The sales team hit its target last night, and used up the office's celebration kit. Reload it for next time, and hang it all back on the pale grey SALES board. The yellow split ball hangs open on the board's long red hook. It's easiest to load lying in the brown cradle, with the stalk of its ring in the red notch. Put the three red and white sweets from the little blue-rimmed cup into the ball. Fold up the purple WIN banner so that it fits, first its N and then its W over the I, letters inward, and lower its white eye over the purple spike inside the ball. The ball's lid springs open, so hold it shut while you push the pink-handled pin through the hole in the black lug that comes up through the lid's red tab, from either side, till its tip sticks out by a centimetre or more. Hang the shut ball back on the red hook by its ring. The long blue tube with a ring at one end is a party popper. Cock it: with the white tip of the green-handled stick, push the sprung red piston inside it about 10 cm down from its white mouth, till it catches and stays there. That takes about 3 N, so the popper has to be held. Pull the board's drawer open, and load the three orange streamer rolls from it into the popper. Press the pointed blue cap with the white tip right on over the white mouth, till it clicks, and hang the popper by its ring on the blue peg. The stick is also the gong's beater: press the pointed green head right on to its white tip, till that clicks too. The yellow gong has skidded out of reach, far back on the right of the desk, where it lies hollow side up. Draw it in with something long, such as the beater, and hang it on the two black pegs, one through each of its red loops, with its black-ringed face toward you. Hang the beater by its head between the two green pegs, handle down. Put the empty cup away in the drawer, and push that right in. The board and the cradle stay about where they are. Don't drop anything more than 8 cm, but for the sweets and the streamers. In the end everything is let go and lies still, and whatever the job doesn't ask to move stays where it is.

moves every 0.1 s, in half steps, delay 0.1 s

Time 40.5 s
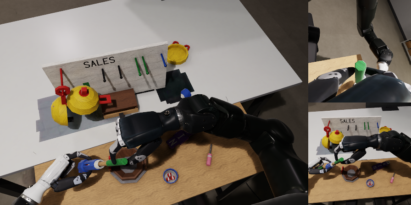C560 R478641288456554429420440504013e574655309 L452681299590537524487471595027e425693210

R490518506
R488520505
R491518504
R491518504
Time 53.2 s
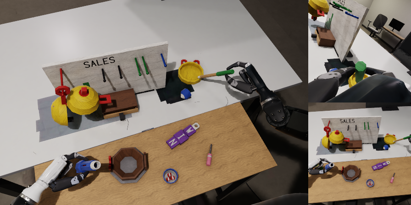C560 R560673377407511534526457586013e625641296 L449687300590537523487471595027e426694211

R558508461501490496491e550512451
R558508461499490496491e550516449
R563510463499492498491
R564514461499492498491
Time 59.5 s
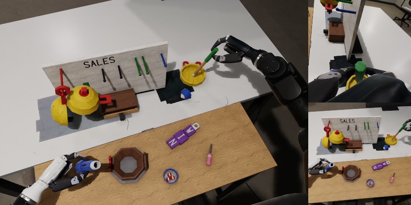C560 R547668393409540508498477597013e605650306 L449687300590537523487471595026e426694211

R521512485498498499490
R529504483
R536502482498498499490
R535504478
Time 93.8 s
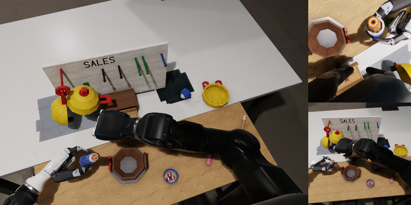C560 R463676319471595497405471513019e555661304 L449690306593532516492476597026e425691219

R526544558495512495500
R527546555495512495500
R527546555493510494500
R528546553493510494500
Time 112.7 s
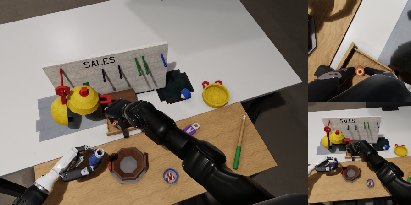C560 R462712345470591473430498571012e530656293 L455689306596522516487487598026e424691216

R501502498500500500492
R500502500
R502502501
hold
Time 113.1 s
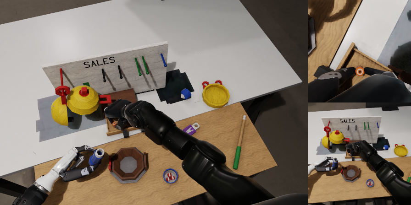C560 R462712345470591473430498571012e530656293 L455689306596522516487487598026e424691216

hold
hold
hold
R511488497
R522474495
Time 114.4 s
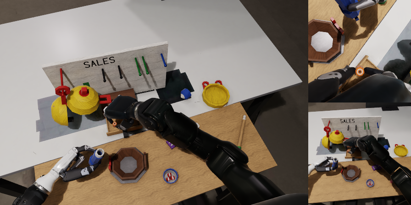C560 R466685332465591477418482554012e548667298 L455689306596522516487487598026e424691216

R500426451516468510492e514492510
R499430448514466508492
R499434450514468508492
R497436450515466506492
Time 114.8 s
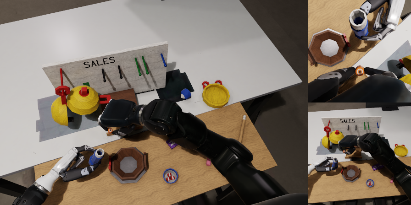C560 R465672321464591478409472531012e551666300 L455689306596522516487487598026e424691216

R499444448514466504492e515456529
R499448448514466504492e517450531
R502462461515472500492
R501474471511478499492
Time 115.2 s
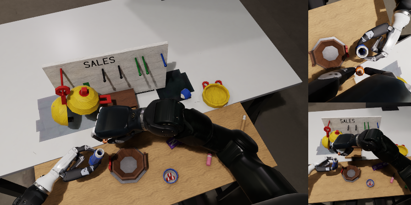C560 R465662309467591476406467506012e553660304 L455689306596522516487487598026e424691216

R500482475506482500492
R501486480504486499492e512464518
R502490486504490499492e515462521
R500496500507496498492
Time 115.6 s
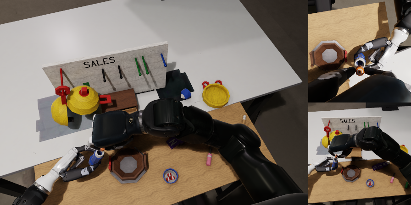C560 R464659303470592474406467494012e553656306 L455689306596522516487487598026e424691216

R498504501
R495512497502496501492
R495514497
R495514497e505492505
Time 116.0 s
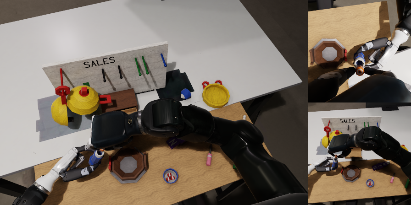C560 R464659303471593476406468490012e554653307 L455689306596522516487487598026e424691216

R495510497e503490505
R501504502
R501496504
R501496504
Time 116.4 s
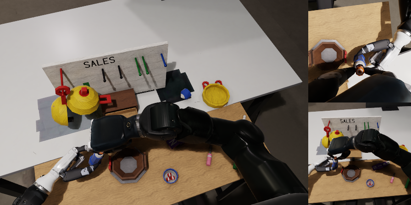C560 R463662302471593476406468489012e555653307 L455689306596522516487487598026e424691216

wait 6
R498504501498498499492
R495510503
R495514503498498499492
R494514498
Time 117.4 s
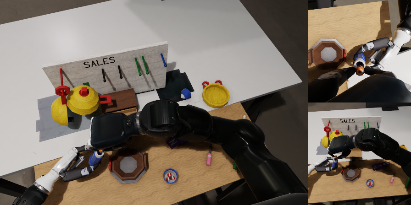C560 R463662304471592475406468490012e555652307 L455689306596522516487487598026e424691216

R497512497
R495514495
R495518497
R495516497e502498501
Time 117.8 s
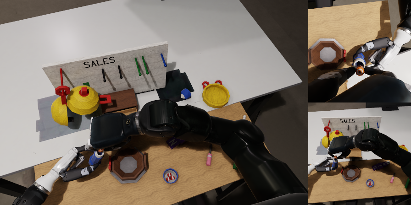C560 R463663304471592474406467490012e555653307 L455689306596522516487487598026e424691216

R495516497e501496502
R496516499
R497512503
R500510500
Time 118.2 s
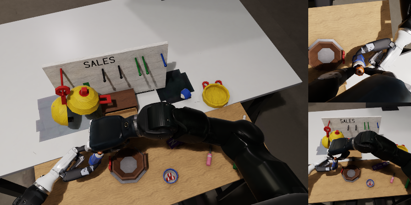C560 R461666303471592474406467489012e555653307 L455689306596522516486487598026e424691216

R500506500
hold
R501504498
R501504498
hold
R501500498501500498516
R500498500501500498516
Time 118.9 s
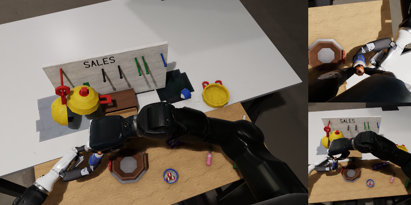C560 R461666304471592474406468489012e555653307 L455689306596522516486487598026e424691216

R500498500500500500509
R501500498500500500505
R512478501
R523458508
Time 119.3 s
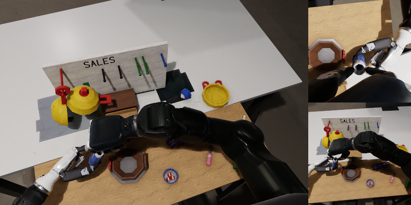C560 R462666303472592474406468489017e555653307 L455688306596522516487487598026e424691216

R533466533503510495507
R540484560508520492507
R537494555508518492506
R539500556508518492508
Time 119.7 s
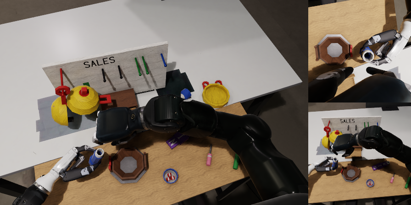C560 R468663309474594478404472495020e559649310 L455688306596522516487487598026e424691216

R542504561508520492507
R544506561506520491505
R546510560507520489508
R548514560509520490508
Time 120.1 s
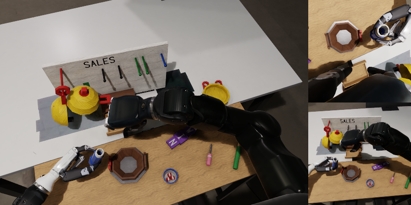C560 R474663319476596485403476504024e564647311 L455688306596522516487487598026e424691216

R547514558507520489505e535480509
R549516556507520489507e535480509
R551514559509520490507
R547512556508520492506
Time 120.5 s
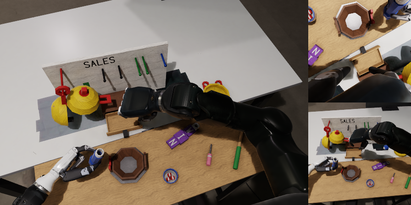C560 R484667331483598494403484517030e570645312 L455688306596522516487487598026e424691216

R550516552507520489508
R552522553507522489508
R551522550507522489506
R554526547507520489508
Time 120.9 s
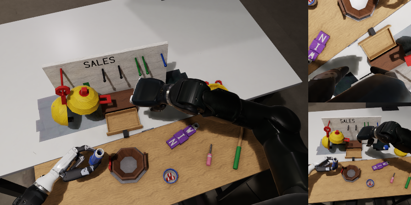C560 R492670342488599502405488530035e575644313 L455688306596522516487487598026e424691216

R556528548507522489507
R556528546505522489505
R555530541505520489508
R557530542507522489508
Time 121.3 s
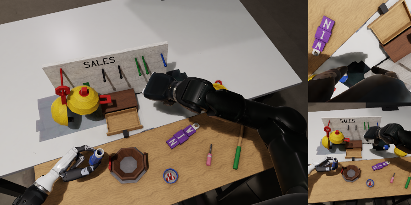C560 R502674351496600509410492542040e579645313 L455688306596522516487487598026e424691216

R556532539507522489505
R556534537505520489508
R559538536505520489508
R559536536507522489505
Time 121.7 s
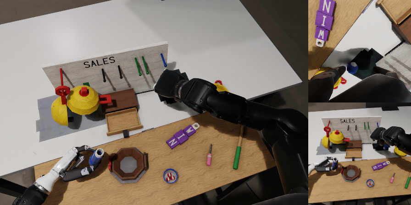C560 R512680359504599515416496554045e582646312 L455688306596522516487487598026e424691216

R560538532505522489508
R560540530505522489508
R558540530504520491505e508540486
R557542525504520491507e506546483
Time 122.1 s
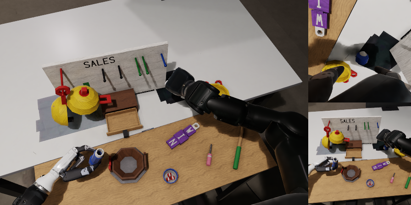C560 R523686366514597519424498565050e584649311 L455688306596522516487487598026e424691216

R555550518502520492508
R546548514502518492506
R530528510502512494500
R523524506501508496507e497534487
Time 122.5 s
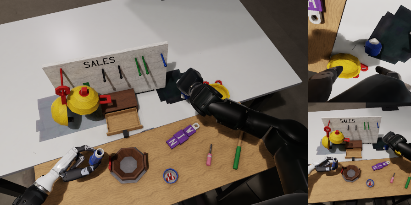C560 R533694371522595520433500574054e585656308 L455688306596522516487487598026e424691216

R523522508503508497507e494540484
R523532500499510498505
R519528499499508498500
R514518502501506498500
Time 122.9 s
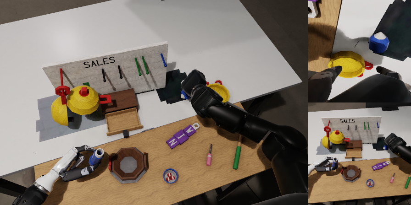C560 R538697373527594522437500577057e585661306 L455688306596522516487487598026e424691216

R514512504501506498500e493526488
R512510503e491528487
R507518496498506501500
R509518498
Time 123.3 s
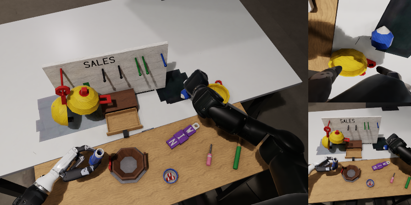C560 R541699374529593522439500579057e585664305 L455688306596522516487487598026e424691216

R508512500500504500500
R506506502
Re493512494
Re491512494
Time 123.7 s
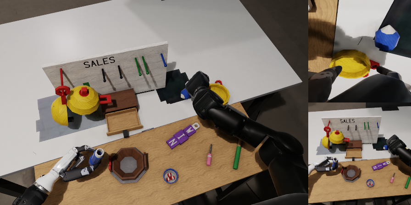C560 R543701375530593522441500581057e584666304 L455688306596522516487487598026e424691216

R495504495
R497504495
hold
hold
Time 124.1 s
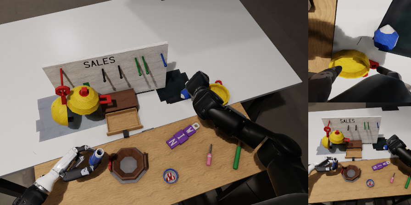C560 R542701375530593522441500581057e583667303 L455688306596522516487487598026e424691216

hold
R474508512498500499507
R448516524500500500507
R452508517500498500505
R451506514502498501507
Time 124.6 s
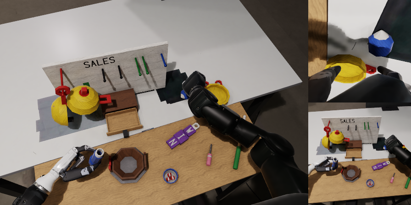C560 R538704377530593520442501582060e578667304 L455688306596522516487487598026e424691216

R456510519502498501506e441502495
R459512514e444504494
R466520504
R483522502
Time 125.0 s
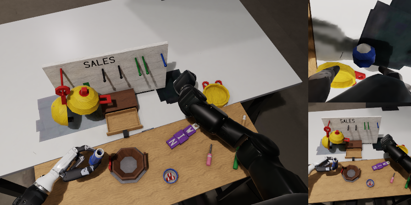C560 R532707379530593521442501581064e569667303 L455688306596522516487487598026e424691216

R493522502
R496518501
R498516501
R499516502
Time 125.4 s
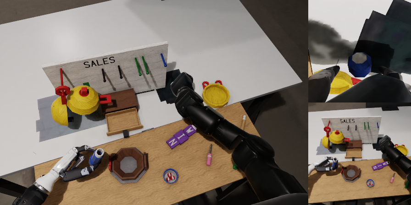C560 R530710380530593521441501581064e566668302 L455688306596522516487487598026e424691216

R500516500
R500514500e487514488
R499512502e487514488
R495512497497500503460
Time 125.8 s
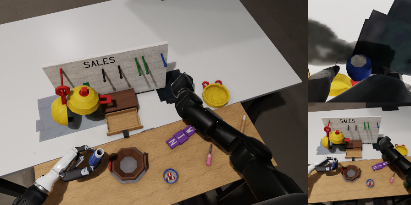C560 R530712380530593522441500581064e565670301 L455688306596522516487487598026e424691216

R497506497499500502460
R498500499500500500460
R500500500500500500468
R498500501500500500468
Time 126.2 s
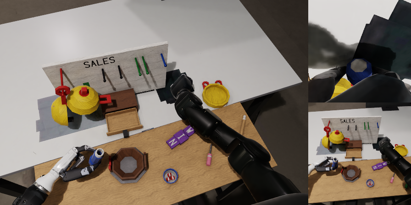C560 R530714380530593521442500581037e564670300 L455688306596522516487487598026e424691216

R498498501502500501468
hold
hold
hold
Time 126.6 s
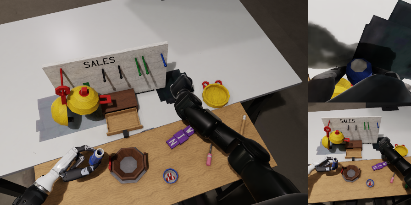C560 R530714380530593521442500581037e564670300 L455688306596522516487487598026e424691216

hold
R498472493
R497446489
R480442480499490512490
R467448475496482524490
R461458469494482530490
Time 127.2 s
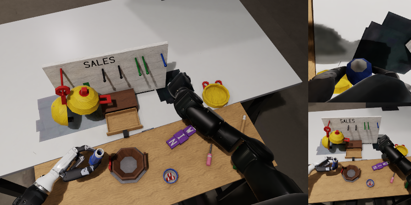C560 R525705376523595522438497578037e567671301 L455688306596522516487487598026e424691216

R462470463492482529490
R475484475495488517490
R475482475495490517490
R464476464492486525490
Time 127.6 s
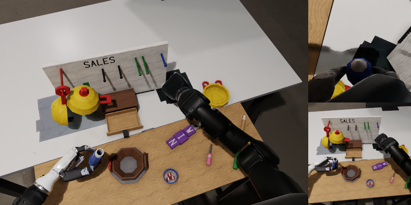C560 R517699370503598519430488571037e571673300 L455688306596522516487487598026e424691216

R472480472495488517490
R474480473495488517490
R464476462492484525490
R475478471495490519490
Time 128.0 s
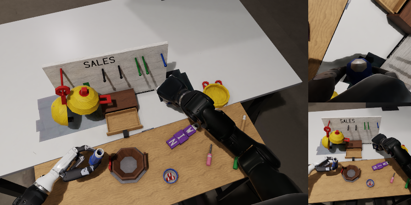C560 R509695363487598514426481565037e572675299 L455688306596522516487487598026e424691216

R475478471493490519490
R462474457490486524490
R469478467493488519490
R468478463491488520490
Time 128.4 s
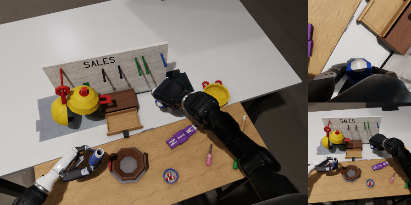C560 R503690356472596508425473560037e572677297 L455688306596522516487487598026e424691216

R464472456489486526490
R472478466493490519490
R470478463491490518490
R463472453485486525490e498508493
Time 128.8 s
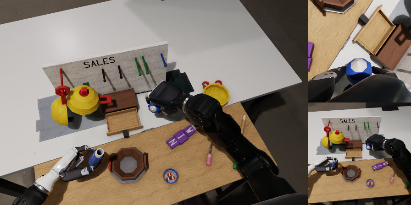C560 R497685349458591499424466556037e572679295 L455688306596522516487487598026e424691216

R472476464489490520490e499504496
R476476467489492520490
R466470454485488525490
R474478464491492520490
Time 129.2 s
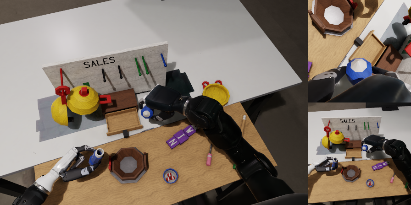C560 R491680341445583487426460553037e571680294 L455688306596522516487487598026e424691216

R475478462489494520490
R467470452481490524490
R473476462487492519490
R475476462485494519490
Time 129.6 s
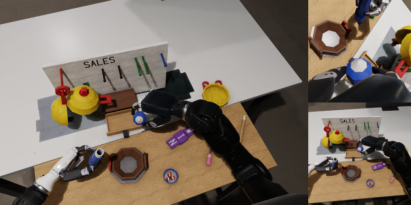C560 R485675333435572477429454553037e567683291 L455688306596522516487487598026e424691216

R469470451479492524490
R475478462485494517490
R473478460483494518490
R469470453477492525490
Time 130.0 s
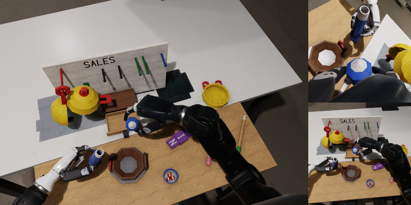C560 R480670326427560467434451556037e563685287 L455688306596522516487487598026e424691216

R477478463485494517490
R475478462483496516490
R471468453476496523490
R475478462481496516490
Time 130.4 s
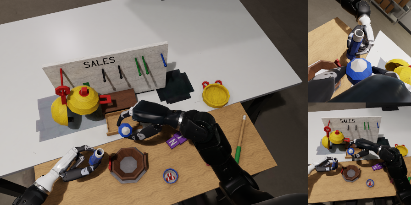C560 R476665318422545457438450561037e558688283 L455688306596522516487487598026e424691216

R473478462481498516490
R472472458477500519490
R475476460481498516490
R478480467482498514490
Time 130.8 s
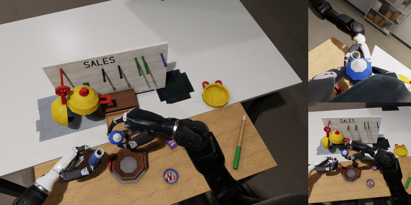C560 R470661311418530452443453567037e552690277 L455688306596522516487487598026e424691216

R480482472482500512490
R481482470485500511490
R484484475487500509490
R487488480490500508490
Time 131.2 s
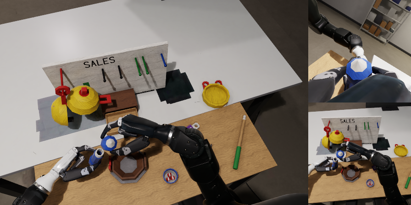C560 R467658306416519449446457572037e547692272 L455688306596522516487487598026e424691216

R489498487495500505490
R492506492497500503490
R491512496
R491514496498500501490
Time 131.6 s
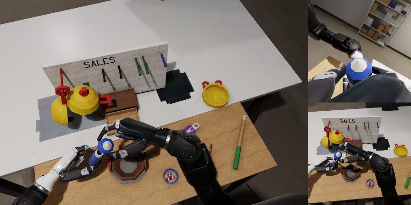C560 R465657304415514449449458575037e545693269 L455688306596522516487487598026e424691216

R491514496496500501490
R493510496
R497504495
hold
